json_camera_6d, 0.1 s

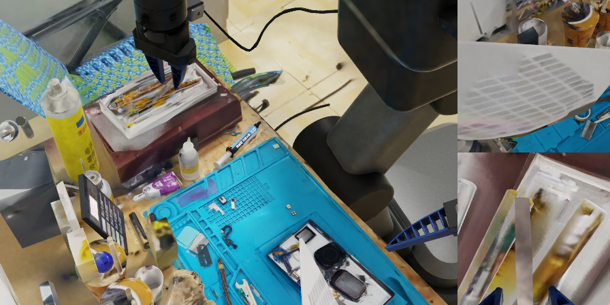R -116 -134 1161, 1 59 81, 85 42 -31, 27. L 197 152 672, -82 35 45, -2 -80 60, 102. Camera 984, 0 -59 -80
{"right": {"position": [-0.116, -0.134, 1.161], "rotation": [0.525, -0.691, 0.497, 0.851, 0.421, -0.314], "gripper": 0.027}, "left": {"position": [0.197, 0.152, 0.672], "rotation": [-0.570, -0.487, -0.662, -0.017, -0.798, 0.602], "gripper": 0.102}}

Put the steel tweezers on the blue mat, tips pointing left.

{"right": {"position": [-0.118, -0.133, 1.164], "rotation": [0.526, -0.690, 0.497, 0.851, 0.423, -0.312], "gripper": 0.026}, "left": {"position": [0.197, 0.152, 0.672], "rotation": [-0.570, -0.487, -0.662, -0.017, -0.798, 0.602], "gripper": 0.102}}
